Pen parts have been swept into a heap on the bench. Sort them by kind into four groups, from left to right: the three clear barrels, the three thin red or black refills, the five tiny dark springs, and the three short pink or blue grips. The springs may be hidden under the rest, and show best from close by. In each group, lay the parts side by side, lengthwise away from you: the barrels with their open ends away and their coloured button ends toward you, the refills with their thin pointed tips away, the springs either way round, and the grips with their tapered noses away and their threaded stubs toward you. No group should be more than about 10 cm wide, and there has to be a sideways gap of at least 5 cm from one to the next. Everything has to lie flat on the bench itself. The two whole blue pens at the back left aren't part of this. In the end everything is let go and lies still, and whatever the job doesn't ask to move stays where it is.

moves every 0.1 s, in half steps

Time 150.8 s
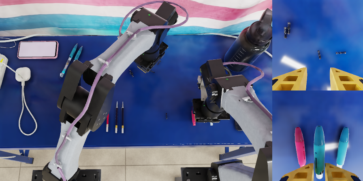C571 R558707299500600496600501502009 L515698344505600506564492577024

R502502504510498501491 L518532493485472509500
R502502504510500501491 L511538489485474509500
R502500504508500500491 L507544486485476509500
R502500504 L509542488487478509500
R502500504 L509538488489484509500
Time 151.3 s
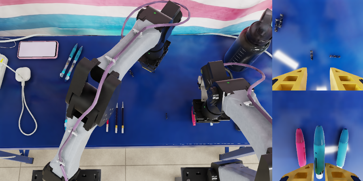C571 R558707299499600500600501503009 L517701345504600505552494585024

L505536484489490509500
L501538482491494510500
L499542482491496510500
L499542484491498510500
L499542484492500508500
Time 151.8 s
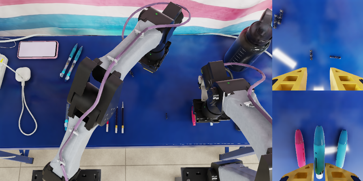C571 R558707299499600501600501502009 L518702345504600504549495587024

L499540486492500508500
L499538486492500508500
L501536486492500508500
L499536486492500508500
L499534488494500508500
